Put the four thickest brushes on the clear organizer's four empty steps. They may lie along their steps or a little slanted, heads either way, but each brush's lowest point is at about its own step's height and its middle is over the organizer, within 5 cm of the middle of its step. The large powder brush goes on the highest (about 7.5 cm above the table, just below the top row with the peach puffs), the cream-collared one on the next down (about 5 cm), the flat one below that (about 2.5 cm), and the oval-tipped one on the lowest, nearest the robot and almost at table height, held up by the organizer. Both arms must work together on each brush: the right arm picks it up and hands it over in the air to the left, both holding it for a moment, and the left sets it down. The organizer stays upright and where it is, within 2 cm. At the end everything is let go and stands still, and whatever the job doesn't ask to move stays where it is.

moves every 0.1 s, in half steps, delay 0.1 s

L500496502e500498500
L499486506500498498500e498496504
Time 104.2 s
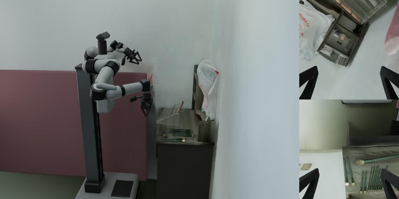C520 R497671649501600501511498599090e430614595 L483609759576564491473544586089e376622778

L498468516501494494500e499490506
L497450524501492490500e497484508
L495434527501490488500e495478513
L491420527503488486500e495472515
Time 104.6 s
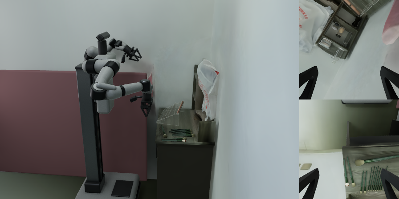C520 R497671649501600501511498599090e430614595 L482602764580560495472544585089e376621779

L487406530502486484500e494468517
L480396524504488481500e494466517
L474386519506488479500e494464517
L467378513505488475500e492462515
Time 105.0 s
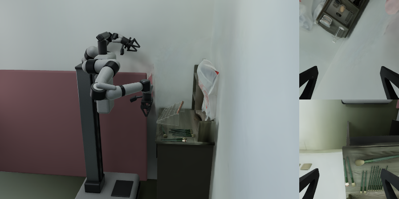C520 R497671649501600501511498599090e430614595 L478582770587549504470547583089e374615782

L460370504505488473500e492460515
L453368491505492473500e492456515
L445368476507494473500e494454515
L440370464507496471500e493456513
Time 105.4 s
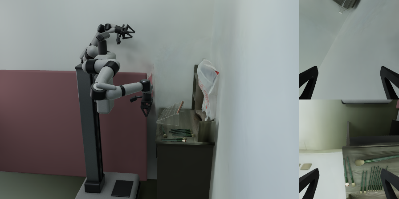C520 R497671649501600501511498599090e430614595 L469554771595529513473550583089e372608785

L433374453507498471500e493456511
L427384439507502471500e493456509
L424394430509504471500e495458507
L421406422509504471500e497460506
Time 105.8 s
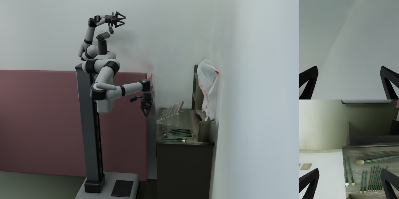C520 R497671649501600501511498599090e430614595 L452526760599503515485550585089e371599786

L418418412509508473500e497460506
L420434408510510477500e498462504
L422448408510510479500e498464504
L424462411510510479500e500468504
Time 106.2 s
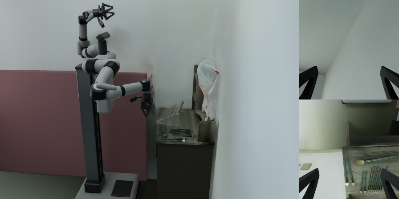C520 R497671649501600501511498599090e430614595 L433510743598482509500546589089e370592787

L429474413510510481500e502472504
L433484419510512485500e502474502
L442494426511512487500e502476502
L451498437509510489500e502480502
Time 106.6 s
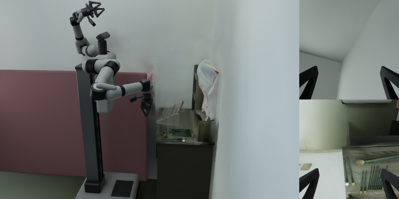C520 R497671649501600501511498599090e430614595 L420505729595470502511539591089e370588787

L456502444507508491500e502482502
L467506455505508493500e502484502
L481506470504506498500e504488502
L488506479e502492502
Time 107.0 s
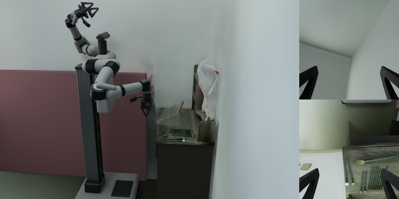C520 R497671649501600501511498599090e430614595 L411505719593463495519534592089e370585788

L495504488e502496500
L504502496
L504502498
L502504498
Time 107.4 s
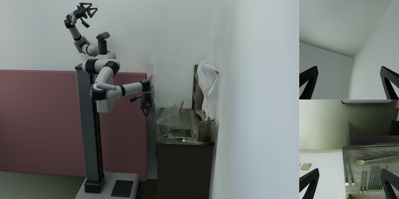C520 R497671649501600501511498599090e430614595 L410505718592462494519533593089e370584788

L502504498
L502504496
hold
hold
hold
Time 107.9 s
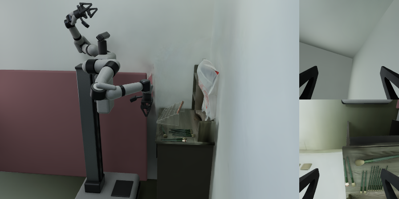C520 R497671649501600501511498599090e431615595 L410506717593463494520533592089e370584788

hold
R516508496500500500460 L489502473505504493460
R529516493500500498460 L476504446511508489460
R547524491499498494460e528514513 L472508428515512490460
R555526490499498490469e530510513 L480510428516516496477
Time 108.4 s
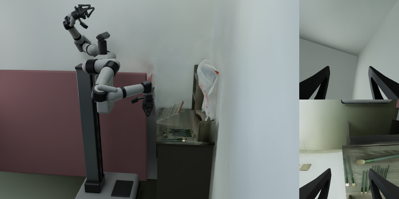C520 R500674648501600501511498599047e432617596 L406506711590458489524528593047e371581788

R548514493499498490485 L492508447512514499492
R550516495501498486500 L504506445513518505500
R556530496501496486500e524522516 L507504435513524511500
R561538492501496486500e524526520 L531500432512526521500
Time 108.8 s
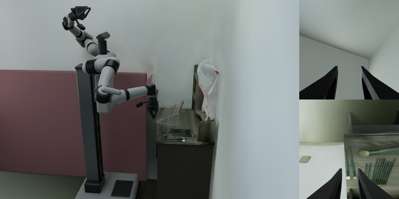C520 R511680646510600500510499599023e437622599 L404508697588461473537519591032e379568790

R559534492498494484500 L554492444509522527500
R544514499501498486500 L545492469504514520500
R536520502503498490500 L546492477502510518500e544460497
R538534498503496490500 L554490478498510518500
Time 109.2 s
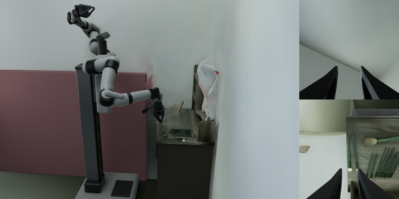C520 R520685644519598499507500600023e440628604 L413507690589475463543522588032e392553790

R536532496501498490500 L552490478500510518500
R530532503501498490500 L552490482498508518500
R538536500501498488500 L562488481496508521500
R532534499503498492500 L559488486496506521500
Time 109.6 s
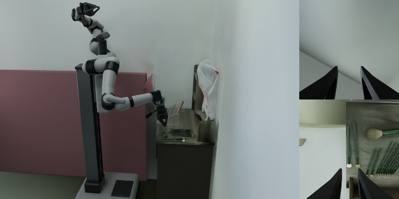C520 R528690642527596498506501600023e442634608 L423506686590485458544528585032e398549789

R526538503503498492500 L559492488494506521500e526484495
R534542498501498490500 L563492487492508521500e522490496
R526538501501498492500e508514517 L553492488494506517500
R517540504501498494500e505506510 L547494489494506515500
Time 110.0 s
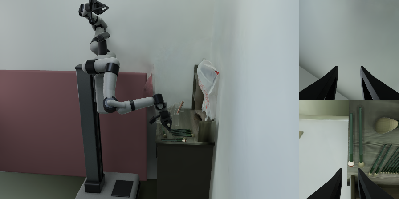C520 R535699640534594498505501600023e443641614 L436505683589498455542537582032e405545788

R516540500501498494500 L555500492494504517500
R517536492499500494500 L555502492494504517500e514496499
R512524503 L538500494495504511500e502500498
R505520510 L524496496495504507500
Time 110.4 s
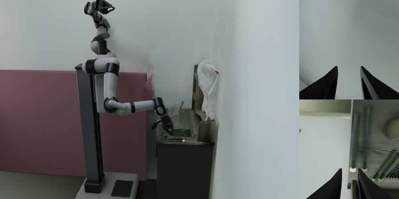C520 R537705640537593498504500600023e443643615 L448507682588508454538546580032e410543787

R504516504 L514496495496504502500
R504514504 L520498498496502504500
R503512506 L522500498496502504500
R503508506 L520500498e492502497
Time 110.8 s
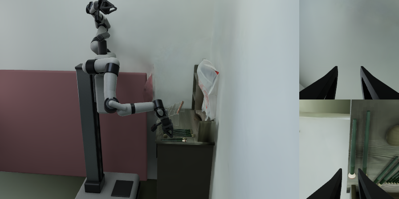C520 R537708640537593498504500600023e444643616 L449507681587508452539547579032e410543787

R503506506 L516500498498502504500e488502497
R503508506 L508496499
R503508506 L500490498498502498500
R502508504 L506498497
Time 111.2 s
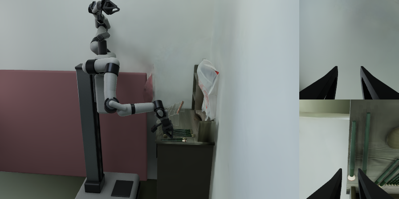C520 R537710640537593498504500600023e444643617 L453508681587511452537550578032e410543787

R502506504 L508498497498502502500
R502502504 L508498497e490502497
R503500506 L504498498e488502497
R503500506 L496492500
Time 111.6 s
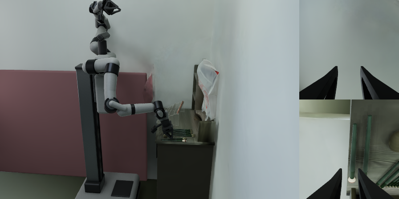C520 R537711640537593498504500600023e444644617 L455509681587513452535552578032e409543787

R503500506 L490490499
R503500506 L494492499
L496492498
L496496498
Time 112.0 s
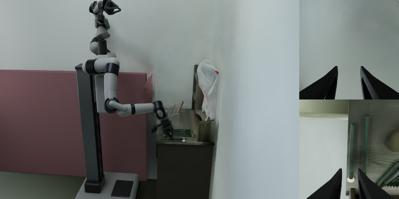C520 R538711640537593499504500600023e444644617 L455509681587513452536551578032e409543786

hold
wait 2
L506498499e502500500
L528500495499504506500e514496499
L561506488496508517500e532490495
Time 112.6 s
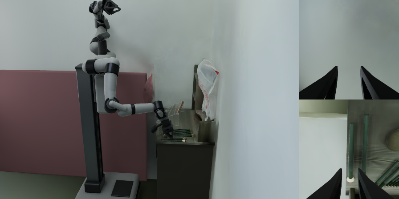C520 R538711641537593499504500600023e444644617 L455507680586512450538551577032e410543786

L599518482493510527500e551486491
L632534478491512533500e569484489
L656554476492514537500e583486485
L676580475490512541500e592490480
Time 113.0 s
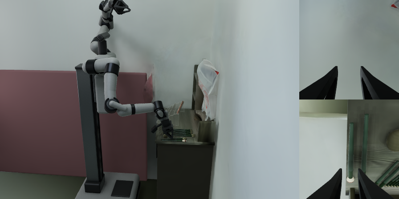C520 R538711641537593499504500600023e444644617 L474510677579521443535561571032e419541784

L691614478491510545500e600496477
L691654480493510547500e606504475
L681692485495508547500e608514473
L664726493497506547500e608524471
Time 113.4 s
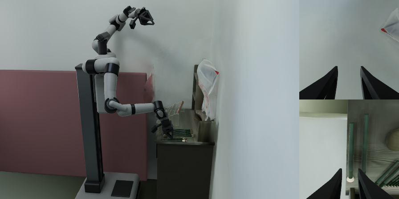C520 R538711641537593499504500600023e444644617 L516538674565540435517575564032e440541780

L637752500501504546500e603534469
L604768509505504544500e597540470
L568774519506506540500e589546471
L533768529508506537500e579550472
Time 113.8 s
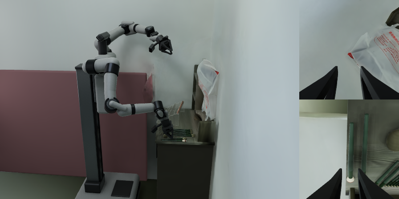C520 R538711641537593499504500600023e444644617 L540589677549558435497576565032e458548774

L506750536510506533500e568550473
L484720538511508529500e558546474
L472688537511508525500e548544477
L467648534508508519500e536536482
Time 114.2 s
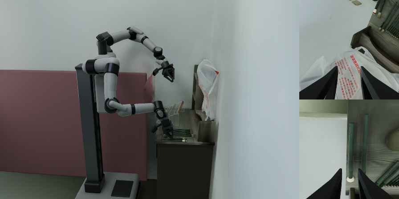C520 R538711641537593499504500600023e444644617 L540629685535569437486570570032e468555770

L468608525505508514500e527528487
L478566516505504510500e517518492
L488530505e508508495
L494514499
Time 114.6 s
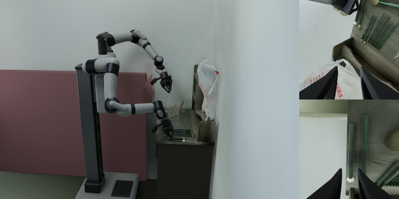C520 R538711641537593499504500600023e444644617 L536647689528574439484566573032e473560768

L494510501
L494510503
L494510503
L494510503
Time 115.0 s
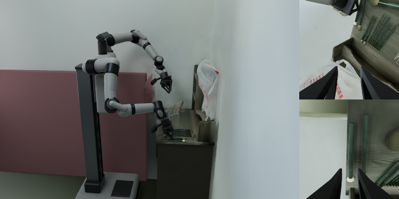C520 R538711641537593499504500600023e444644617 L536647689527574439484566573032e473560767

L496508502
L496506500
L496504500
hold
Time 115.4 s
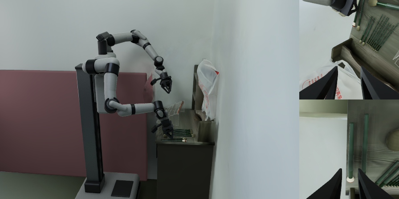C520 R538711641537593499504500600023e444644617 L536648689527575439484566574032e473560767

hold
hold
R500512500500500498492
R498522502500500498492
R496526502500500500495 L500508500
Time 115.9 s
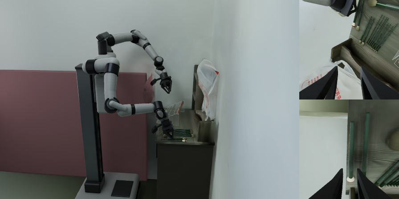C520 R539712640539592498504500600015e444644617 L536648689527575439483566574032e474561767

R494524505 L502514502
R494518503 L504522504
R496514502 L509524507500498498500
R496512500 L511526509502494496500
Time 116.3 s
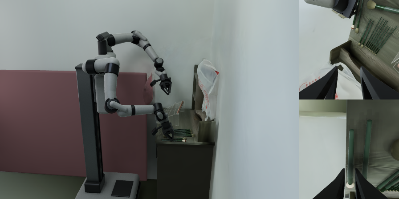C520 R539715641539592498504500600015e444644618 L535651689526575439483566573032e475562767

R496510502e505490493 L511526509502494498500
R496506502500500502486e505488491 L509524505502494498500
R496502496500500502486 L511524507502494496500
R497486486498500500493 L511526509502494496500
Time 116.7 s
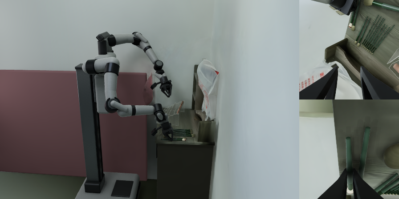C520 R538716643538592500503499600008e445643618 L536656690529575440480566573032e476565767

R497472490498500500493 L509526507502494498500
R498452496500500502493 L511526507502492498500
R496442502 L513524509502490496500
R496438517508492503493 L511524509502492496500
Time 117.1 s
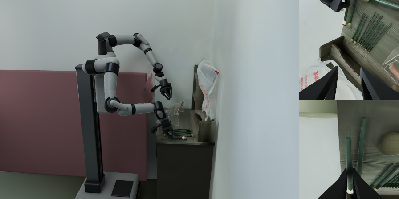C520 R538709644537593501503497600008e445642616 L538662692534575443477565572032e478567766

R495440531516486502493 L509522507502494498500
R495448531516488502493 L506516503502494498500
R494454543521486504493 L511516507502492496500
R493458553525482505493 L511520507502492498500
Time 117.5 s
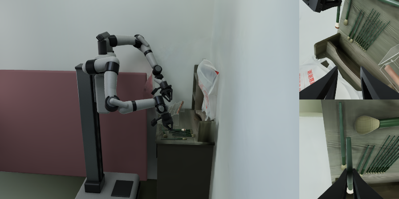C520 R537700650535593514496487599008e446639614 L539665693536575445475565572032e479569766

R496470539519486504493 L504516504
R497472545519486504493 L507518505502494498500
R492474559527482507493 L515520512502492496500
R495478545519486504493e518482498 L509516509
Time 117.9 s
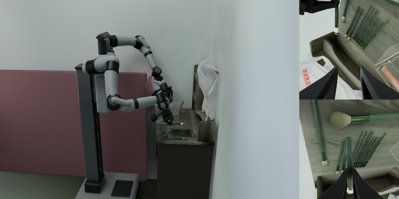C520 R536693659530590531486472595008e449637614 L539669693539575447473564572032e480571765

R497480547518486502493e520482500 L509516507502494498500
R496478555524484503493 L513516509502494496500
R497486532517490504493 L509514507
R497482545517488504493 L509516509502496498500
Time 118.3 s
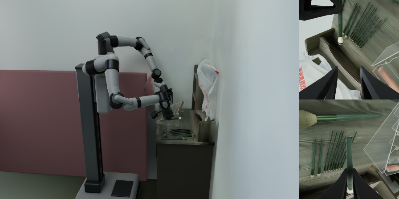C520 R535689669524585547478457588008e452635616 L540672694541575448471564571032e481574765

R492484553519484504493 L513514509502494498500
R493484553519484504493e523486510 L513514507
R494482541514490503493e521482504 L511510507502496498500
R503480528508494501493 L513504507
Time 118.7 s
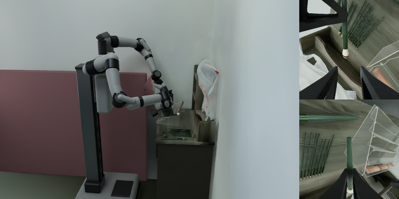C520 R533687679516579559471446579008e456635618 L541675695542576450469564571032e482576765

R502482522508496501493 L511502505
R499484526508494501493 L511504507
R492492521506494503493 L509502505
R494494517504496504493 L506500503
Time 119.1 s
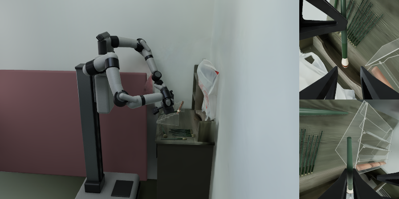C520 R534684685513575564469442575008e459633620 L542676696543576451469563571032e482577765

R497492512504496502493e508484495 L506500503500498498500
R495494511e508482495 L506500503
R501492506502498500493 L506500503
R504494498502500500493 L508500503
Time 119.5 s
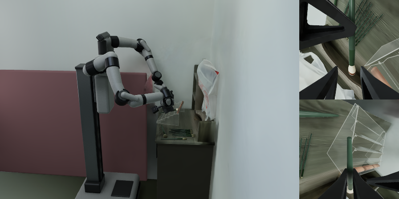C520 R533683688511574566467440573008e460632620 L542677696543576451468564570032e483577765

R500496502 L508500503
R498496504 L506500501
L504498500
L504498500
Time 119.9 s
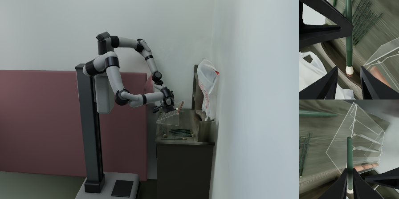C520 R533682688510573567467439572008e460632620 L543677697543576451468563570032e483577765

L506496499
L506496499
L504498502
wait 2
L505510491500496498500
L506522483502494498500
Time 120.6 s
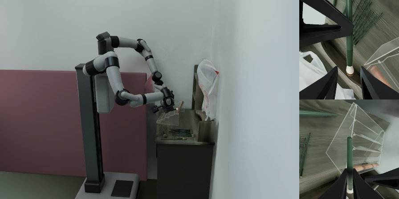C520 R533682688510573567467439572008e460632620 L543677697544576452468564570032e483578764

L501532476
L503530472
L506520481498500502486
L503514490498500502485
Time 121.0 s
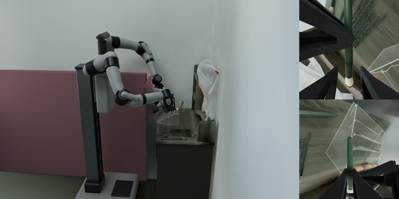C520 R533682688510573567467439572008e460632620 L545683693546575453467564570025e485582761

L499506494500500500474
L498502496500500500483
L496502496500500502491
L496502498500500502491
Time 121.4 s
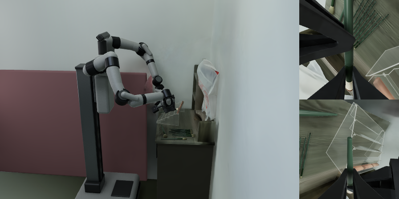C520 R533682688511573567467439572008e460632620 L545683693546575453468564570009e486583761

L496502496500500502491
L496502496
L496502498
L496502498
L498502498
L498500498
hold
R500500500502500500518
R500500500502500500518
R502500500500500500515e504492498
